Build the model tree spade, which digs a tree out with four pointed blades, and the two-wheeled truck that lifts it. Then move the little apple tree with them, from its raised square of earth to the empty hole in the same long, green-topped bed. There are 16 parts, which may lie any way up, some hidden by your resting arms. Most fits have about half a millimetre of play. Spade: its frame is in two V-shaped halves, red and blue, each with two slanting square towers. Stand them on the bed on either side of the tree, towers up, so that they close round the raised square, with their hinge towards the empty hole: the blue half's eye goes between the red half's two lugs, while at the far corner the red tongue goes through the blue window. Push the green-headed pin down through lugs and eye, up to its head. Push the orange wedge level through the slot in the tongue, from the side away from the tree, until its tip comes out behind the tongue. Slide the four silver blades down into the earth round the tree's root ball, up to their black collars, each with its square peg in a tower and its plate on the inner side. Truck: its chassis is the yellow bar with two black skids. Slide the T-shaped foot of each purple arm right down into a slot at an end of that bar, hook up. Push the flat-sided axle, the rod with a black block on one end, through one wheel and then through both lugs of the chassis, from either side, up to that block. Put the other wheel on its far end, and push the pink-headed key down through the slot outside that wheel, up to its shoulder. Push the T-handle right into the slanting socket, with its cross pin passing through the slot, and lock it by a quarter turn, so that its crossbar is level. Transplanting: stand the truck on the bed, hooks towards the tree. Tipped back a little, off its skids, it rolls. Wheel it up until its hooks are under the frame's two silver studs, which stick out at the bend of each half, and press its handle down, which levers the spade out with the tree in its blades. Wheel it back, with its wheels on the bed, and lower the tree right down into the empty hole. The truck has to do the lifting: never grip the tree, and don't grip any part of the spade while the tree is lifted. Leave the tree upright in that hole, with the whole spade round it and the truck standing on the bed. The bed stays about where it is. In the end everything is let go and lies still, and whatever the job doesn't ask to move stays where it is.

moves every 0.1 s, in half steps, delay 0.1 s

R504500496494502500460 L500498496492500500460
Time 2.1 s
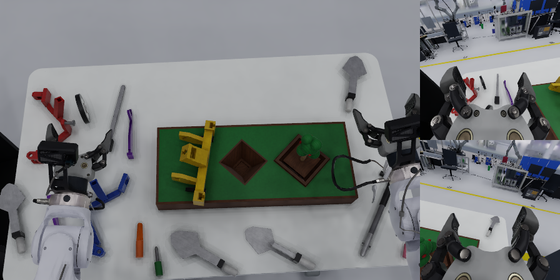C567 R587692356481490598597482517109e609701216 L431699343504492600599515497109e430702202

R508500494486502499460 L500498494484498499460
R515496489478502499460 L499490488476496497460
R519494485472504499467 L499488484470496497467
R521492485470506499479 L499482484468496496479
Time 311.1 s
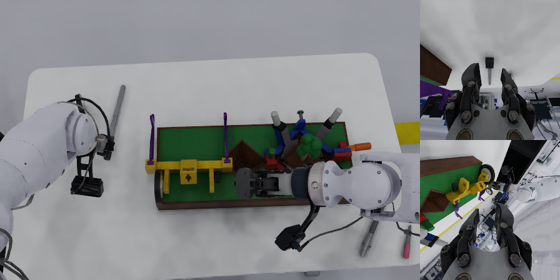C567 R513701311417554515444422471030e621617275 L431744348503597524401500513041e419634271

hold
hold
hold
hold
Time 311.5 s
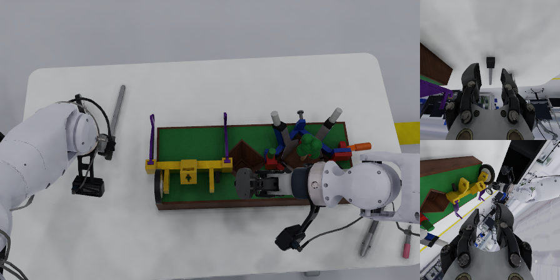C567 R513701311417554515444422471030e621617275 L431744348503597524401500513041e418635271

hold
hold
hold
L500506500
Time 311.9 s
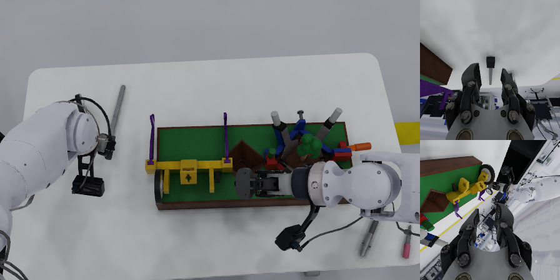C567 R513701311417554515444422471030e621617275 L431744348503597524401500513041e418635271

L500512502
L502512504
L506512506
L506512506
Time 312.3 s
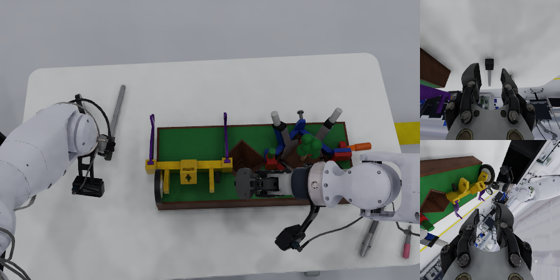C567 R513701311417554515444422471030e621617275 L431746348503597523401500512041e419637271

L506512504
L506512504
L506512504
L506510502
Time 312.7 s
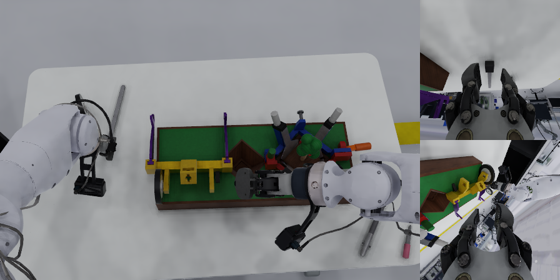C567 R513701311417554515444422471030e621617275 L431749349503597523401500512041e420639272

L504512504
L506514504
L506512504
L506510504
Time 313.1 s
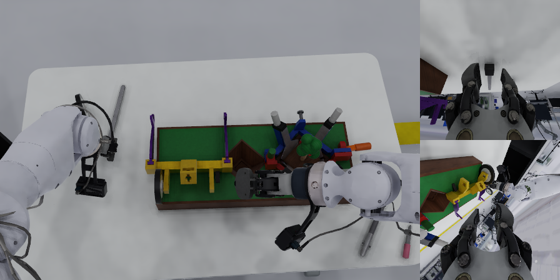C567 R513701311417554515444422471030e621617275 L431751349503597523401500512041e421641273

L504512504
L504512504
L506512504
L506512504
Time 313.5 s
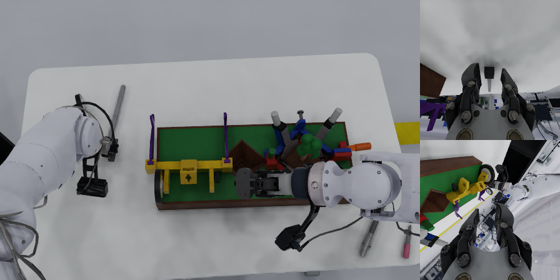C567 R513701311417554515444422471030e621617275 L431754350503597524401500512041e423643273

L506510502
L504506502
L506502502
L506500502
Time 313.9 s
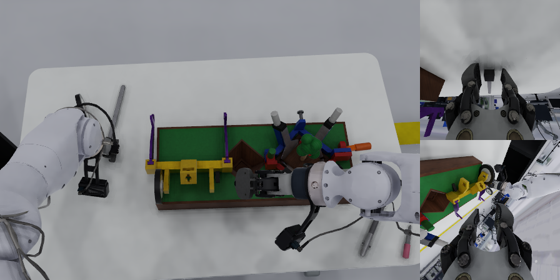C567 R513701311417554515444422471030e621617275 L431755350503597523401500512041e424645274

L506498502
L506500502
L504500502
hold
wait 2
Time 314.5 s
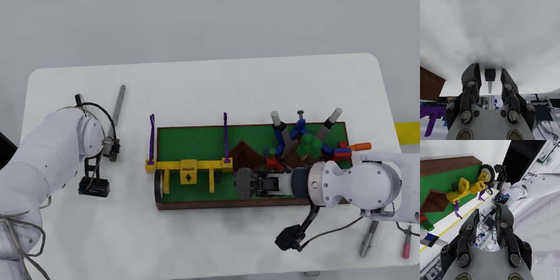C567 R513701311417554515444422471030e621617275 L431755350503597524401500513041e424645274

L502500500500502500460
L502500500500502500460
L500500500500500500473
L498500500500500500478
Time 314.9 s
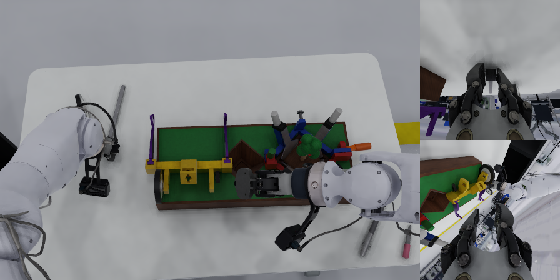C567 R513701311417554515444422471030e620617275 L432755350503597524401500513022e424645274

L498500500500500500478
L498500500500500500478
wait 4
R492504504496502492527 L500486500
R484508507495504484527 L500472498
R469506513495502476517 L500454498500496496490
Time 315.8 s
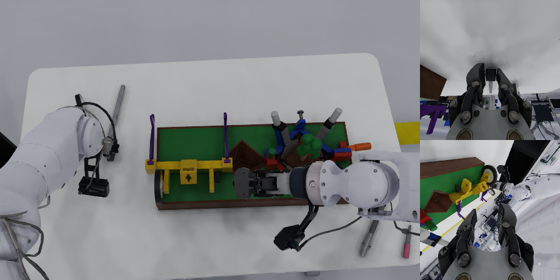C567 R512703311420558516440424474047e618616277 L432754350504597524401500513022e423644273

R463510516493504470500 L498446496498492492490
R457508518494504468500 L498438492497482484490
R457512516492504466500 L501432488497476478490
R461510516491502470500 L499428488497476478490
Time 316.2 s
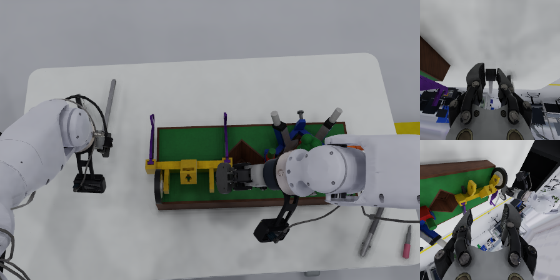C567 R506706315436576514423439481057e605611282 L431743348509597522400509504022e417637270

R463508516493502474500 L499426488495476480490
R473506515497504478500 L500438492497482484490
R467508514495502476500 L500444492495480482490
R463512516492504468500 L501446486491474478490
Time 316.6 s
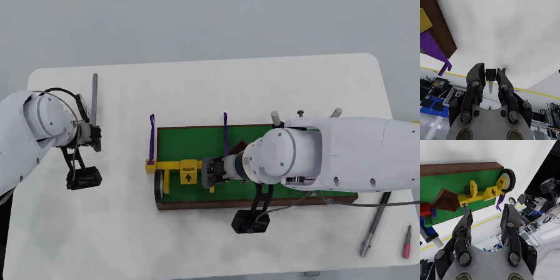C567 R501709318453588511412455486057e589609285 L430730346519596521403522487022e410631264

R455512520492506466500e384496500 L496452490493472476490
R455514518492504468500 L498464490493474476490
R461516520494504466500 L498472490491474476490
R461518520492506466500 L496472492489474475490
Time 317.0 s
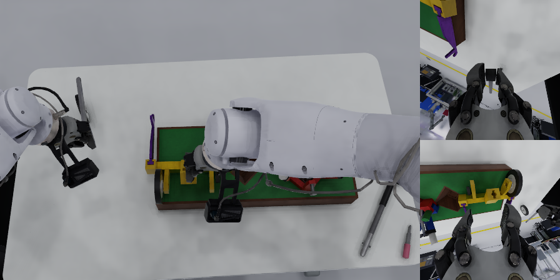C567 R494711321477597506403478493057e567610285 L429722343531593520413537466022e405629259

R461522518493504470500 L494474492489472475490
R467526518495504472500 L494478490489472475490e481516479
R479534511497504482500 L494478490487474475490e483518481
R488538507500502492500 L496478492487474475490
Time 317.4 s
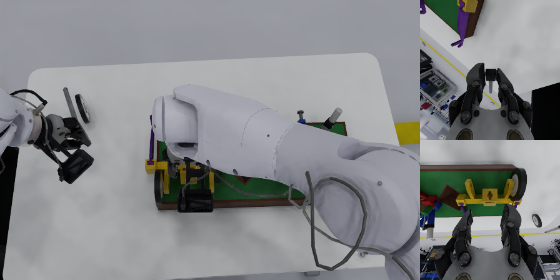C567 R487716324498600501400498497057e546619281 L427717341544588519429547447022e402631255

R498524502 L496478492487474475490
R498508500 L494480490487474475490
L494482492487474475490
L494482490485474475490
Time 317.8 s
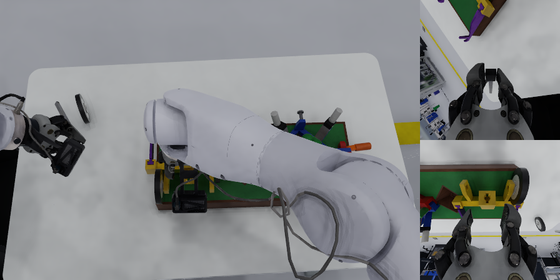C567 R486720325501600501400501498057e542624280 L426713339555581521450552430022e399633252

L494482490485474477490
L494482492485474477490
L496484492485474475490
L494484490485474475490
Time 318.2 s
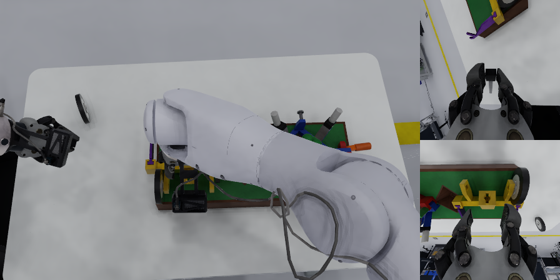C567 R486720325501600501400501498057e542624280 L425709337564573524474550417022e397635249

Re508506506 L494486490485474477490
Re510506506 L496486490485474477490
R498500496 L499486488485476477490
L498488490485476477490
